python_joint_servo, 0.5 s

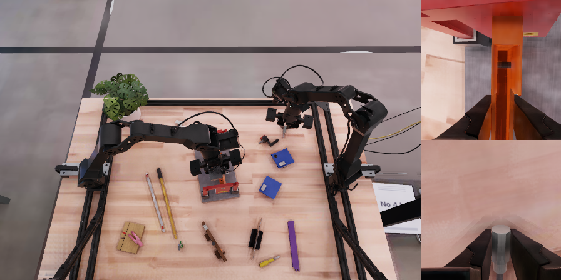R joints -55 106 57 -42 0 47, 244 -291 12, -1 0 -100, -23 -97 1, 12. L joints 9 125 97 -48 14 88, 22 -17 75, -21 -28 -94, -17 95 -25, 14. Camera -303 8 1029, 43 1 -90, 1 -100 -1
right.servo_j([-0.968, 1.851, 1.003, -0.735, -0.003, 0.823])
right.gripper.move(0.012)
left.servo_j([0.157, 2.184, 1.695, -0.838, 0.241, 1.542])
left.gripper.move(0.014)

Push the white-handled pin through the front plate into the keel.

right.servo_j([-0.967, 1.789, 1.059, -0.850, -0.003, 0.824])
right.gripper.move(0.000)
left.gripper.move(0.000)
